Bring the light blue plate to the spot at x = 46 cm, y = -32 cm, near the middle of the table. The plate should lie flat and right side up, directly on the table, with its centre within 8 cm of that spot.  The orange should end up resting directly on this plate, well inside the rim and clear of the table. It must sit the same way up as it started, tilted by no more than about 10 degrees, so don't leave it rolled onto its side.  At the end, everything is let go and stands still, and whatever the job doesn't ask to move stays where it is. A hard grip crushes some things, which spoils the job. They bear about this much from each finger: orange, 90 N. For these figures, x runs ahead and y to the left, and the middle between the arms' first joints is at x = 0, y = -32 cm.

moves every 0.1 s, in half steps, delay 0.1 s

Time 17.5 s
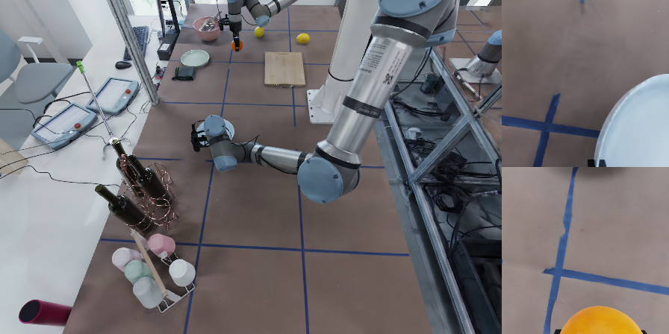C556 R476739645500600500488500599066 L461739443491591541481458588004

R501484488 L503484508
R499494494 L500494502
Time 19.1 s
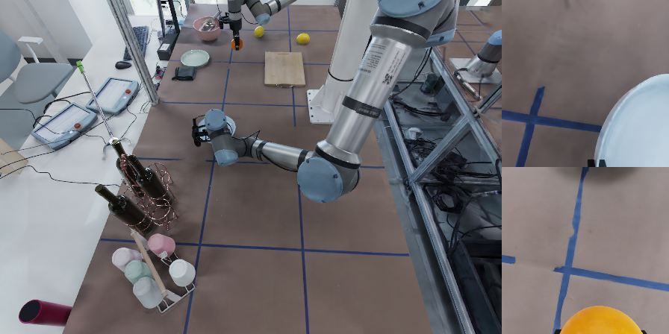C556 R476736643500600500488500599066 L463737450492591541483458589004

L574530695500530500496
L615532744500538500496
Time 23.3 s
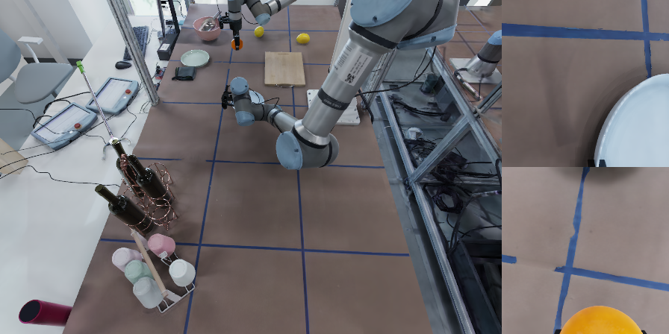C556 R476736643500600500488500599066 L492751509506591541512458590004

hold
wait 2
L500500498500500500517
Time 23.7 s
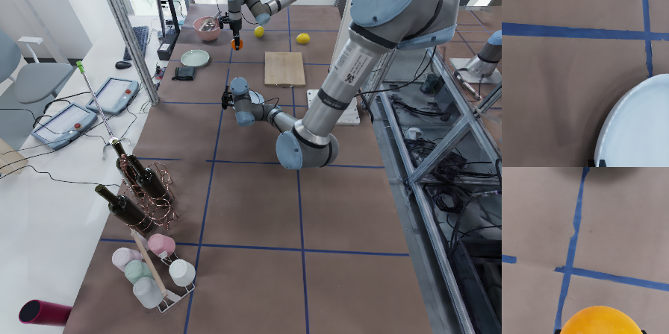C556 R476736643500600500488500599066 L492752509506591541512458590004

L500498500500500500517
L500498500500500500517
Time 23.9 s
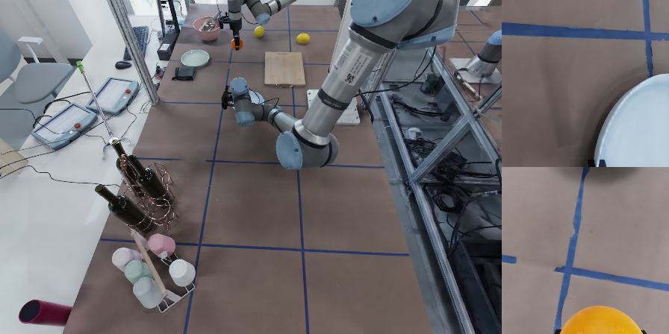C556 R476736643500600500488500599066 L492752509506591541512458590004

L500498500500500500517
R501482490 L497474488500500500505
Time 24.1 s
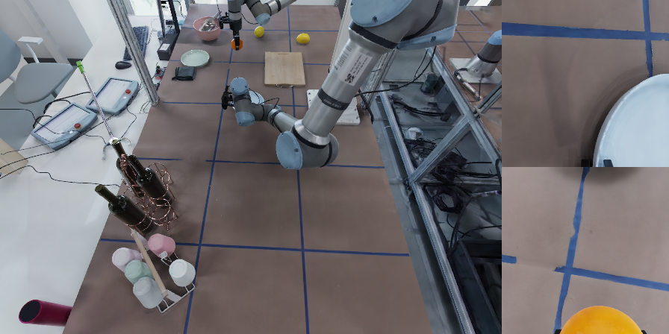C556 R476736643500600500488500599066 L492752509506591541512458590018

R504464478 L496452476
R506432457 L491418447500500500519
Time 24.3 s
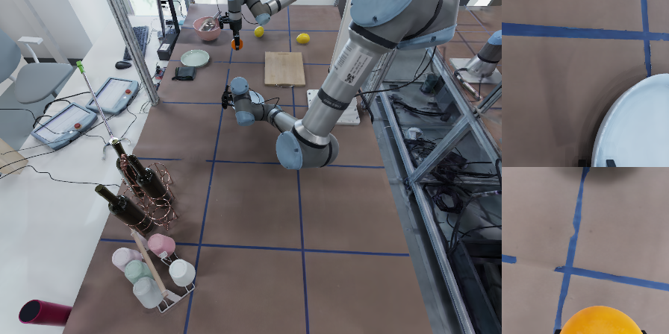C556 R476735642500600500488500599066 L492751509506591542512458590021

R508404439 L486390421500500500519
R511384427 L484374399500500500540
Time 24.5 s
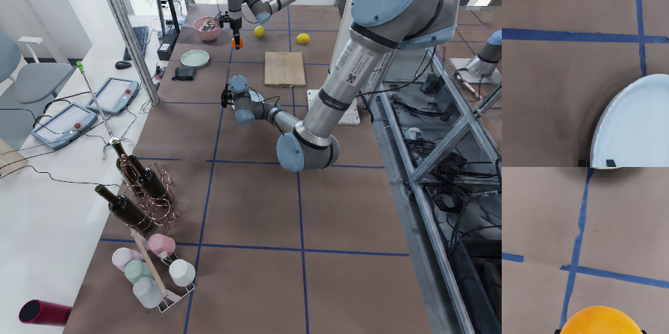C556 R477732640500600500488500599066 L491746507506591542512458590021

R512370418 L484364383500500500540
R509396435 L486394405500500500540
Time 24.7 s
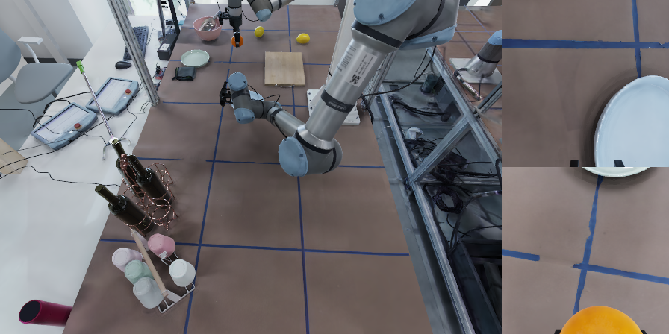C556 R477726636500600500488500599066 L490739502506591542512458590037

R510396437 L488398403500500500540
R512396436 L486398403500500500533
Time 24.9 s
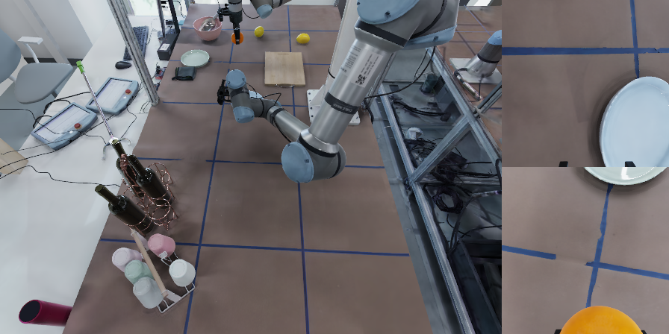C556 R478719631500600500488500599066 L489732495506591542512458590058

R509420451 L490422423500500500525
R507442465 L492444444500500500513
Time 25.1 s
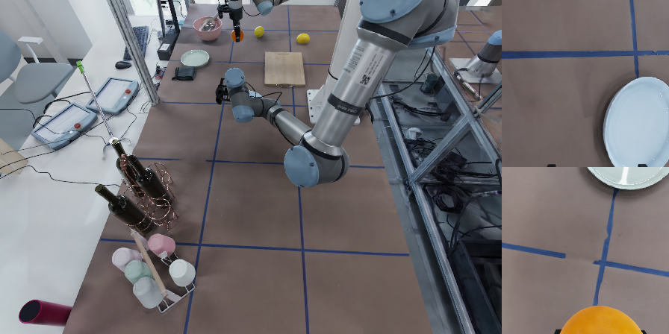C556 R478713628500600500488500599066 L489726490506591542512458590077

R504466479 L495468466500500500507
R501482490 L496484480
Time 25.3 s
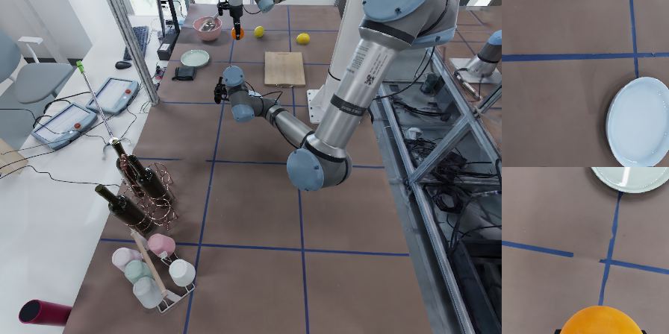C556 R479709625500600500488500599066 L488722486506591542512458590087

R499490494 L497492488
R498494498 L497496494
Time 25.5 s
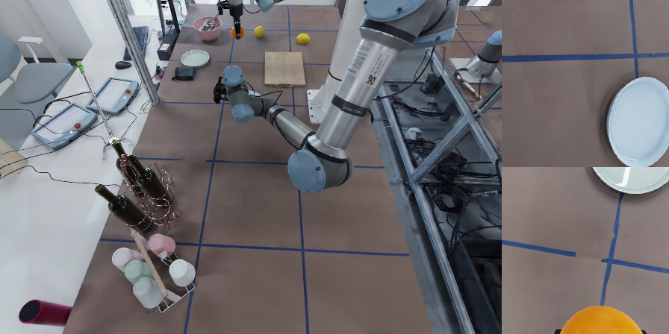C556 R479707624500600500488500599066 L488720485506591542512458590087

hold
hold
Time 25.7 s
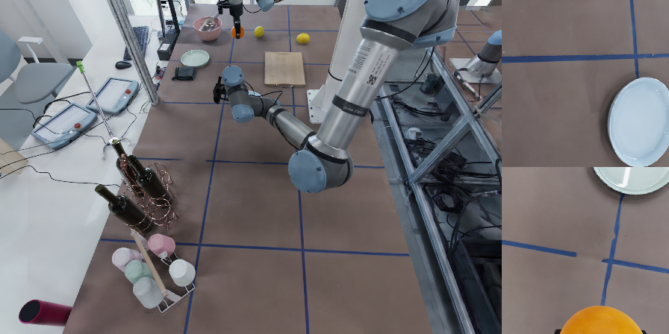C556 R479707624500600500488500599066 L488720484506591542512458590087

hold
R500504502 L500504502
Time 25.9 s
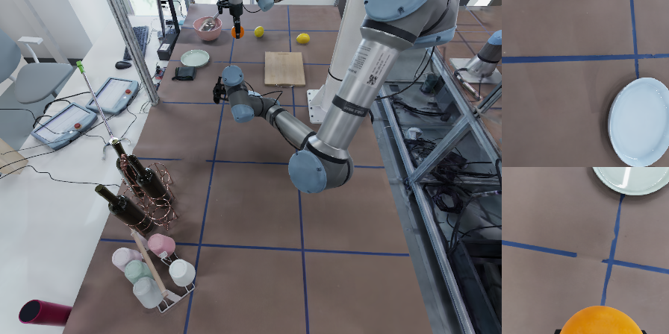C556 R479707624500600500488500599066 L488720484506591542512458590087

R500504502 L500504502
R500504502 L500504502
R500504502 L502502504
R502504502 L502500504
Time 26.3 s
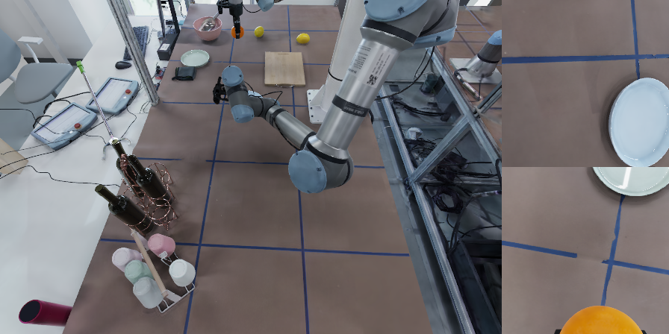C556 R479707624500600500488500599066 L488720484506591542512458590087

L502500504
hold
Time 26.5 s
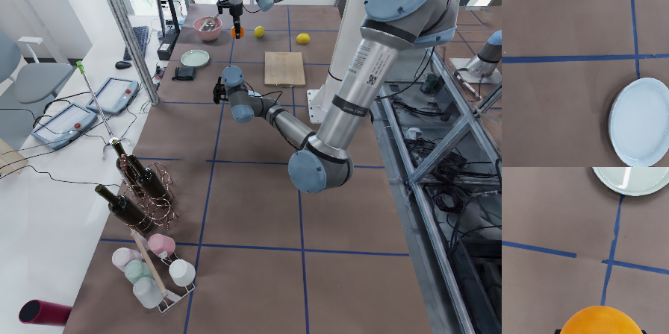C556 R479707624500600500488500599066 L488720484506591542512458590087

hold
hold
